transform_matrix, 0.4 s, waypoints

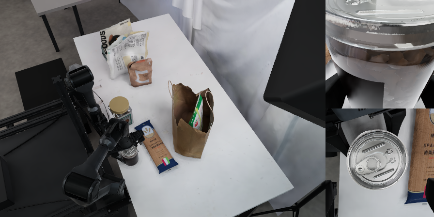R 119 -180 159, 12 9 -99, 98 12 13, 96. L 118 -154 38, 35 -85 -39, -92 -39 1, 74. Camera 23 -745 1217, 24 53 -81, 91 -41 0
right matrix: -0.128 0.984 0.122 0.119 0.989 0.118 0.088 -0.180 0.073 0.132 -0.989 0.159; gripper: 0.096
left matrix: 0.156 -0.922 0.354 0.118 -0.360 -0.387 -0.849 -0.154 0.920 0.006 -0.392 0.038; gripper: 0.074

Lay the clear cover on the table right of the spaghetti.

right matrix: -0.187 0.978 0.094 0.119 0.980 0.180 0.083 -0.161 0.064 0.108 -0.992 0.156
left matrix: 0.147 -0.925 0.350 0.118 -0.377 -0.380 -0.845 -0.154 0.915 -0.008 -0.404 0.033; gripper: 0.033
